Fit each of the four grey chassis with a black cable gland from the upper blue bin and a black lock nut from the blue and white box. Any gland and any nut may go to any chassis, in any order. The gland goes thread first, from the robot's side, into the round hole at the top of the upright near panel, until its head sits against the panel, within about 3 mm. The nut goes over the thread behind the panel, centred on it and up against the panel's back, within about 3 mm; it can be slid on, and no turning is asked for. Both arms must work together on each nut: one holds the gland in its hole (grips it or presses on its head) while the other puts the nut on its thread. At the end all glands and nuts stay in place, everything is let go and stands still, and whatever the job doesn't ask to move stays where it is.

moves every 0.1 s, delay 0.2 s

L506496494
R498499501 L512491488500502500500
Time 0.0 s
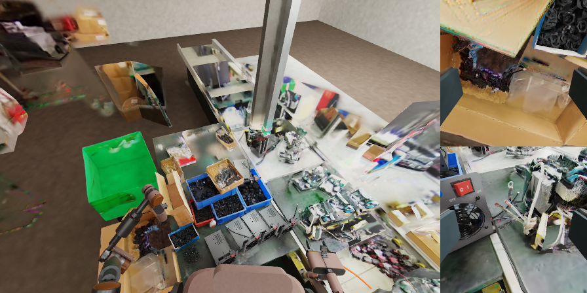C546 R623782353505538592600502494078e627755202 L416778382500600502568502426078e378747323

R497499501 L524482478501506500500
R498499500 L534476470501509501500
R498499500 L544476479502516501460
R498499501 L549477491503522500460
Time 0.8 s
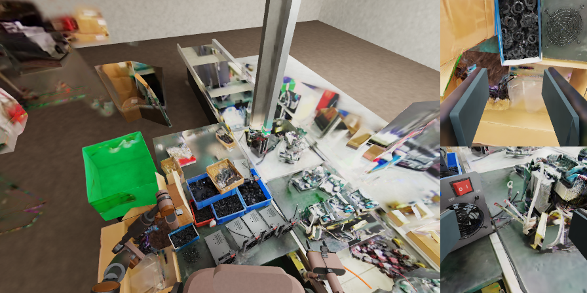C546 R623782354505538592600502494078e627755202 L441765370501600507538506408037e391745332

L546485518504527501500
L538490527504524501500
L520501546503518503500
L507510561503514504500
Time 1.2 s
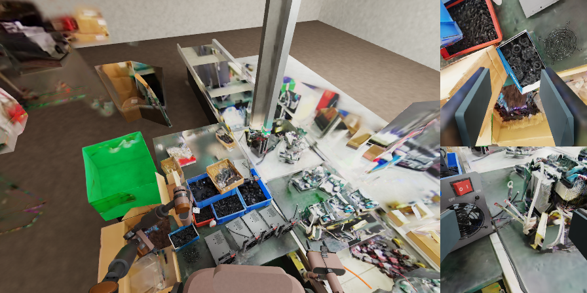C546 R623782354505538592600502494078e627755202 L463759377504599511493512401035e401736343

L498515569503511504500
L496516571503511504500
L495516572502511504500
L496516571502510504500
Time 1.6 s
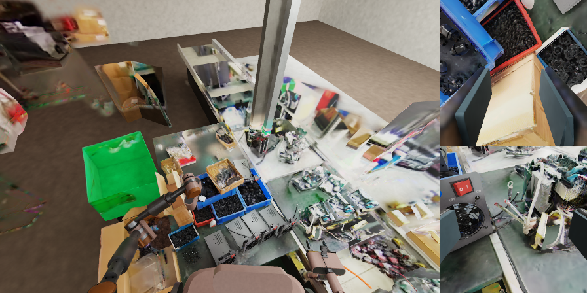C546 R623782354505538592600502494078e627755202 L466764403503599515472515405035e405726350

L494518566503509503500
L493520561503509502500
L490523550502507500500
L488524542501506499500
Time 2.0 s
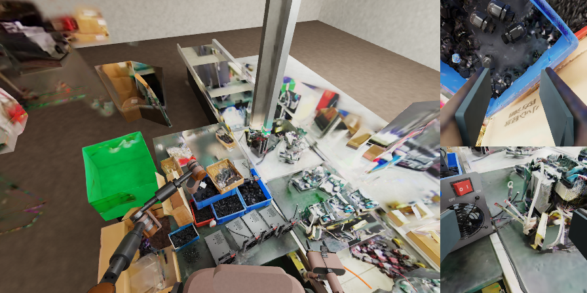C546 R623782354505538592600502494078e627755202 L465771428502598518459517411035e410718354

L490522528501504499500
L494518517e514498501
L499511507
L501507501
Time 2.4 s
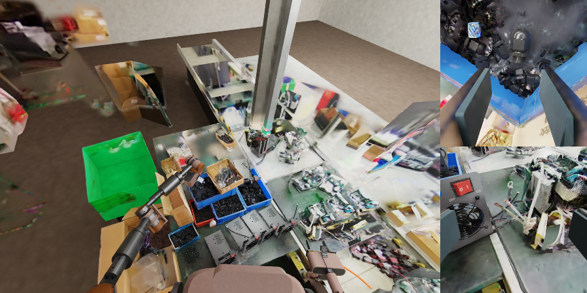C546 R623782354505538592600502494078e627755202 L461781443504598520452520414035e417713357

L501502500
hold
hold
hold
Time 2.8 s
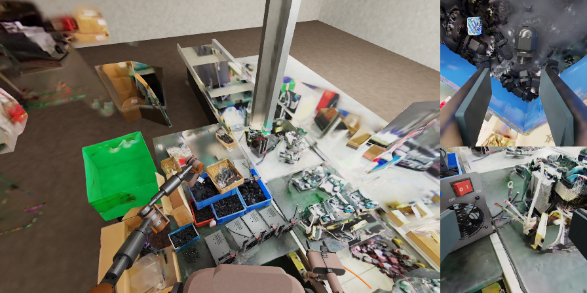C546 R623782354505538592600502494078e627755202 L461783445505598520452520414035e419713356

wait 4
L502508499500503500500
L503516498500504500500
L502518498
L500517499
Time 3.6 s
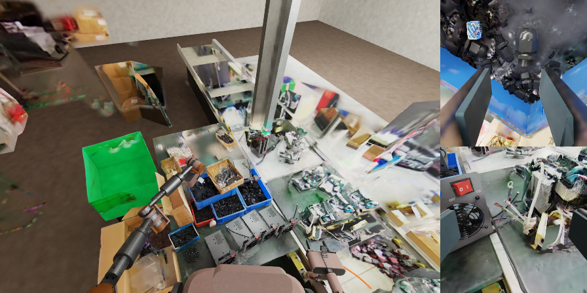C546 R623782354505538592600502494078e627755202 L462785445505598521450520416035e420714356

L500514500
L500512500
L500510500
L500509500
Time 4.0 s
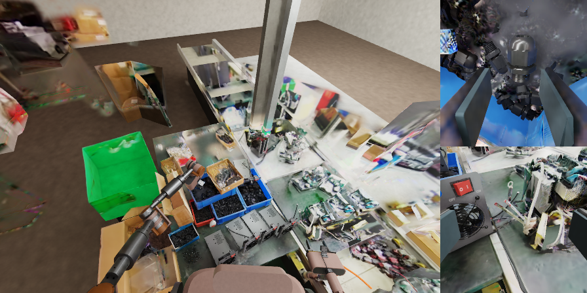C546 R623782354505538592600502494078e627755202 L462791444506598520449520416035e421716356

L500509500
L500508499
L500505499
hold
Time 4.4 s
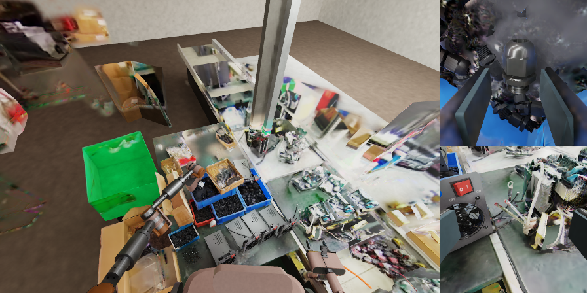C546 R623782354505538592600502494078e627755202 L462795444506598520449520416035e422717355

hold
hold
hold
L500500500500500501478
L500500500500500500478
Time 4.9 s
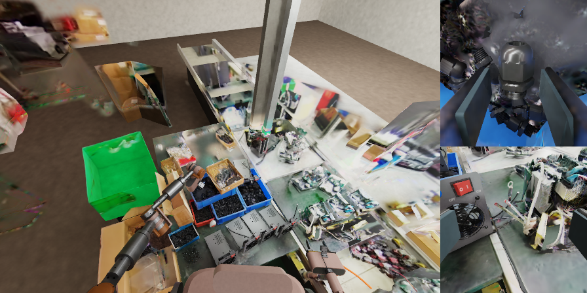C546 R623782354505538592600502494078e627755202 L462795444506598520449520416035e422717355

L500500500500500500491
L500500500500500500492
L500500500500500500492
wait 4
R493497501499498502460 L499494500
R486494502498496503460 L499488500
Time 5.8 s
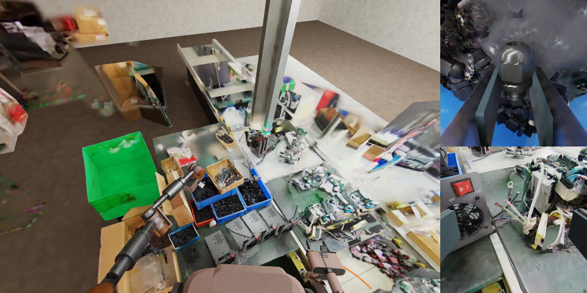C546 R623782354505538592600502494078e628755202 L462796444505598520449520416021e422717355

R473488505497492506476 L501478498
R462485508495489509492 L504469496501501499490
R456481509495487510500 L514467486504505496490
R454480509495487510500e517516537 L522469477506507493490
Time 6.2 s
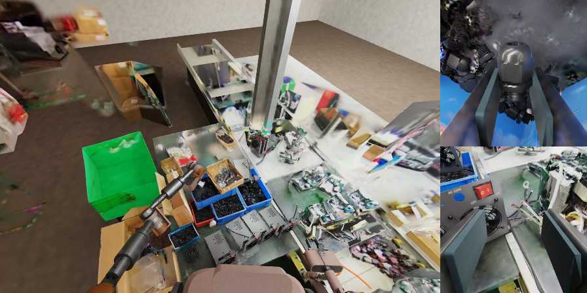C546 R615780355495541591600509502038e633757206 L462790443505598520449520416021e419717355

R453481509495487510500e509519540 L529473466507509492490
R453481510495487510500 L534475461508511491490
R452486510495489509500 L536476458509512490490
R452490511496491507500 L536476458509511490490
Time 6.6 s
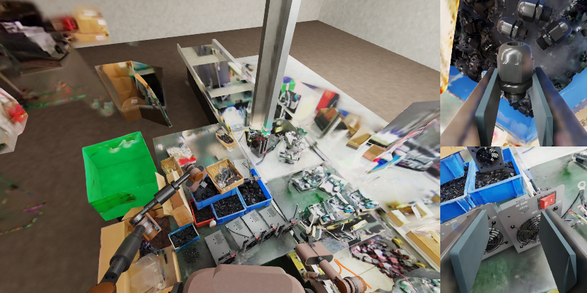C546 R596772359472545584595525518036e639763221 L472776433517595527444532424021e408724351

R450494511497493506500 L538480458510512490490
R448496510498494506500 L540483459511513489490
R448497510498494506500 L543490459513514488490
R448497510497493505500 L545495459514515488490
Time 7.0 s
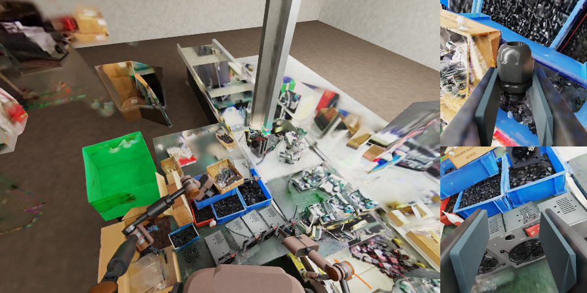C546 R577769364457546578589536528035e635771237 L487767416536586535438550440021e399735343

R448497510497493505500 L545499458514514488490
R448496510497494506500e464508526 L544499458513513488490e505540463
R448497509497494506500e463506524 L534503464510506489490e512543457
R448497509497493506500 L524505471507498488490
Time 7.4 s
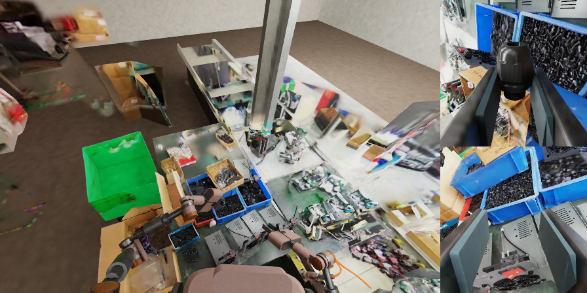C546 R554768369445545571582545535035e621776250 L506764397560568542440573468021e397749330

R448497509497493505500 L512506481503494491490
R449497510498494505500 L503507489500493495490
R450497509498494505500 L500504495500496498490
R452498509497494505500 L501500498e509508489
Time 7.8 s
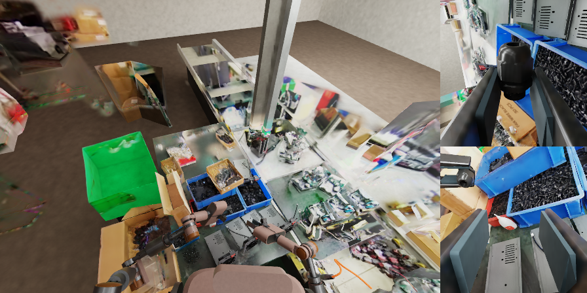C546 R536768373437544564576552540035e610777260 L512766389566558548450581469021e400761317

R465497507498496504500 Le509507492
R476498504499497503500e499499518
R488499501e506500512
R497500501
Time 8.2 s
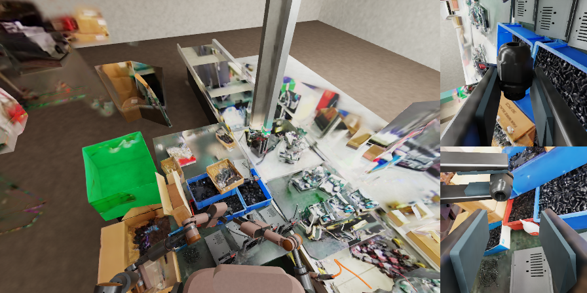C546 R518767377429541558569558543035e602776268 L512767388565557549452582468021e403764313

hold
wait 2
R495500505
R489499510
R489499513
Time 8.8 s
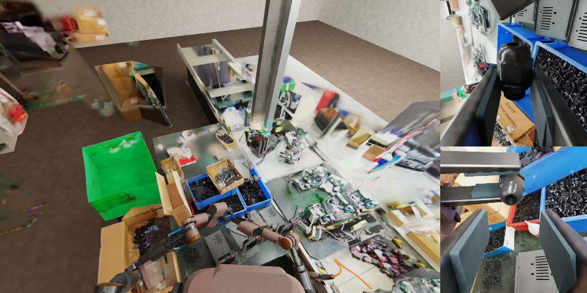C546 R517767378429541558569558544035e603776271 L512766388565557549452582468021e403765312

R490498513e504498518
R493499510e509498517
R495500507
R498501503501500500477
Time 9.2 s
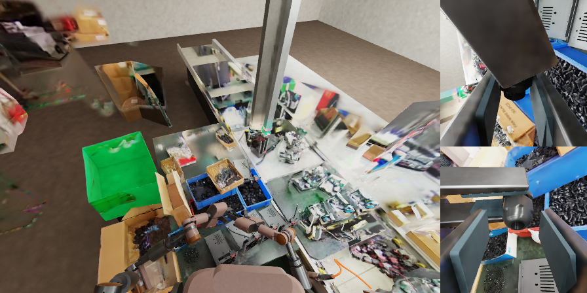C546 R513766382429540557568559543035e602775276 L512766388565557549452582468021e403765312

R500500501501500500477
R500500500500500500489
R499500500500500500490
R499500500500500500489
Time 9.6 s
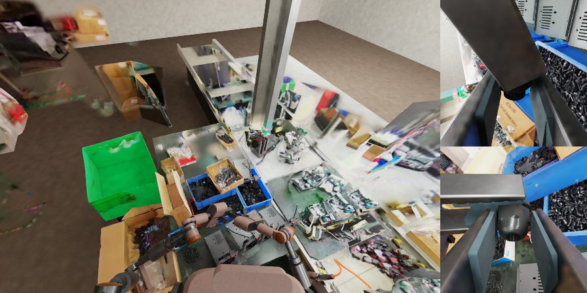C546 R512767384429540558569558544024e603775278 L512766388565557549452582469021e403765312

hold
hold
hold
hold
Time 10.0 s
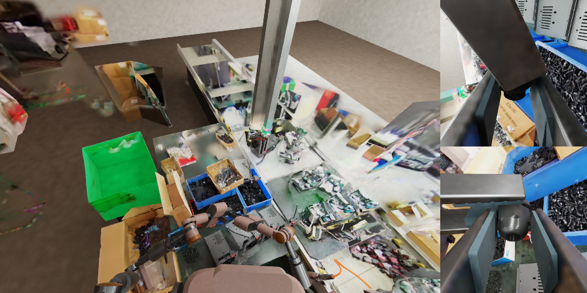C546 R512767384429540558569558544024e603775278 L512766388565557549452582469021e403765312

L500501500500500500514
L500500500500500500513
L500500500500500500505
hold
hold
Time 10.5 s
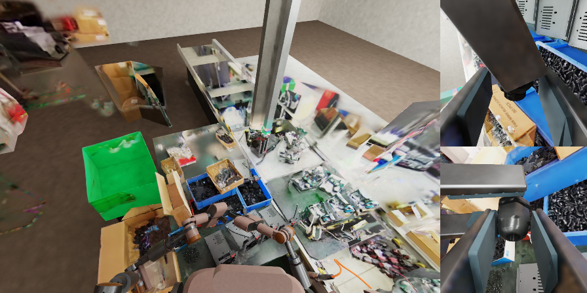C546 R512767384429540558569558544024e603775278 L512766388565557549452582469034e403765312

hold
R501500499 L499499500
R501501499 L498499499
R501502486 L492496497499499500500
R500504472500501500490e509505478 L486493495499498499500
R498507452500502500490e510506459 L481498492497490495500
R498509439500502499490 L479505489494482492500e514523456
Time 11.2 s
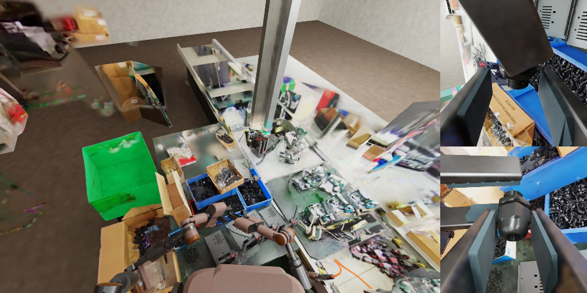C546 R512767380429540558569558543023e603776274 L510765387565557550452582468033e403765310

R497510433499502499490 L481514486492476489500e528528440
R497509432499503500490 L483518486491473487500
R497509432500503500490 L484521485490472486500
R498510432500502500490 L483521485490471486500
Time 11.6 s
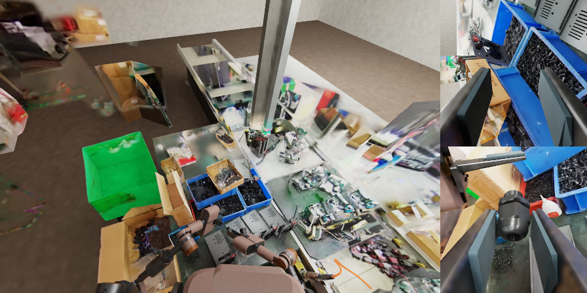C546 R511770357432541561571558541023e605776252 L502768384557555562475583450033e408773294

R502519438499502500490 L483521484490471487500e532506446
R505528445 L483521484490471487500e525501457
R507538463 L482520487492472487500
R507543477 L482520489493473486500
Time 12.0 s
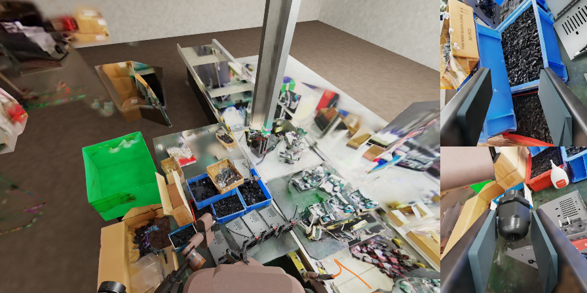C546 R510775332434540563572558538023e609771225 L493776379538556574517574435033e422777268

R503534493 L480518493496473485500e518495469
R499524501 L475517498498472484500e507496478
R497511505 L474516501500473486500
R497503504 L473516502500472485500
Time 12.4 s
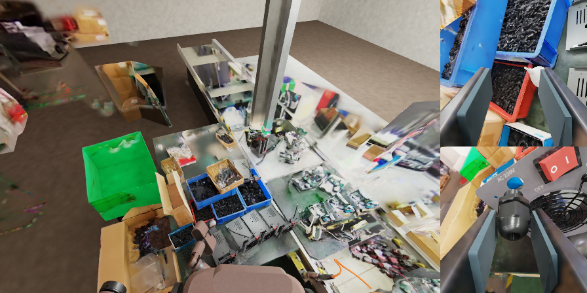C546 R512790324435542563573557538023e617767217 L485783376519556581558560445033e433776252

R499500502 L472516502500472484500e513495491
L472515502500472484500e504499502
L472514504501473486500
Re496498496 L473514504501473485500
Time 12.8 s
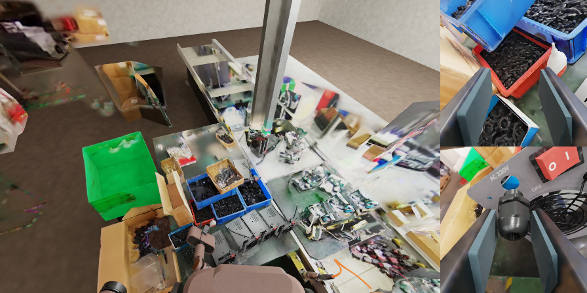C546 R511792326435541563573557538023e617768219 L474789377498555583588540476033e439773246

Re496498496 L472514503501472484500e497504520
L472513503501472484500e493506526
L471514504499476486500
L469517504498478487500
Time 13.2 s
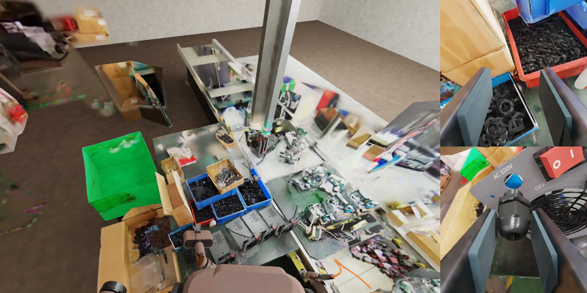C546 R510792325434541563572557538023e616768218 L463795379478558578597517516033e441774251

L468520503495482489500e489505523
L469522503493488491500e479506524
L477518504496494494500
L486516503498497497500
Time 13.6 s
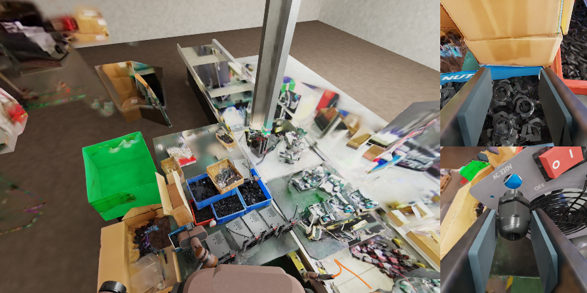C546 R510792325434541563573557538023e616768218 L449804380467569565590501544033e439775260

L494511501e476504512
L497506500e471505516
L499502501
hold
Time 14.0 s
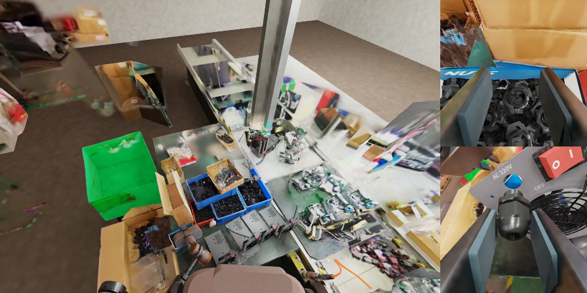C546 R510792325434541563573557538023e616768218 L444809381467571562588499548033e433776264

hold
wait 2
L500510503
L501520506
L501521504e478502515
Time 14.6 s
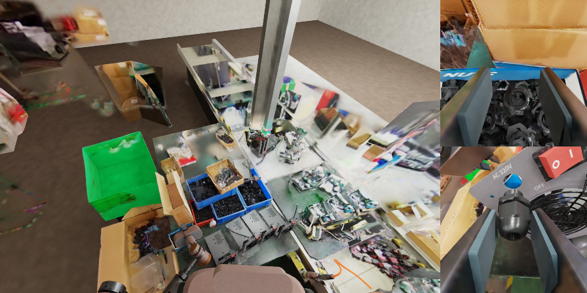C546 R510792325434541563573557538023e616768218 L445810381467571563588499547033e428777266

L501516501e473502517
L500510501
L501507501
L500504500e490500508
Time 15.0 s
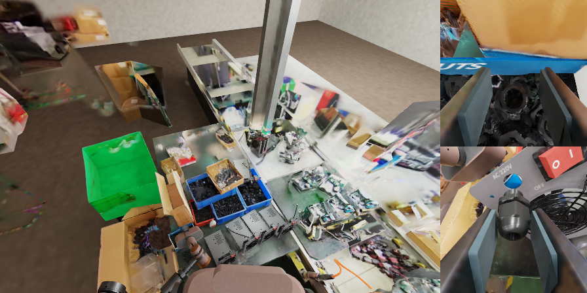C546 R510792325434541563573557538023e616768218 L445817382467571562588499547033e422777270

Le491500508
hold
hold
hold
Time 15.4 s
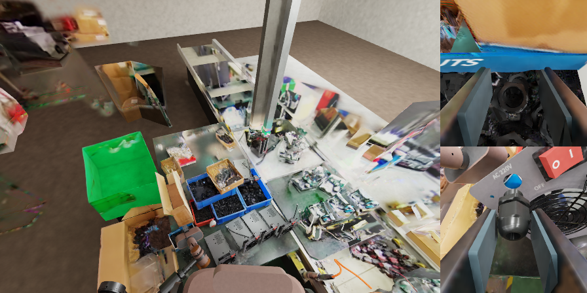C546 R510792325434541563573557538023e616768218 L445818383467571563588499547033e418777273

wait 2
L499501499
L499502499
L499502499e486499510
Le484499512
L499502500
L500503500
L500500500
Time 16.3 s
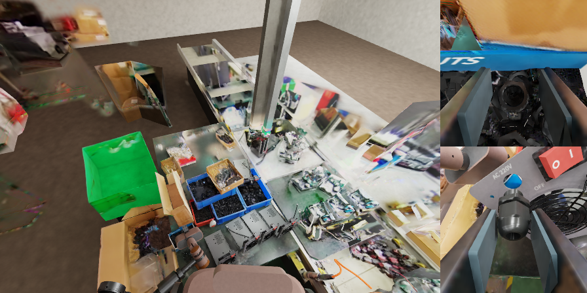C546 R510792325434541563573557538023e616768218 L445819382467571563588499547033e415777275

L500500500
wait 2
L500501500500500500482
L500502500500500500482
L500502499500500500493
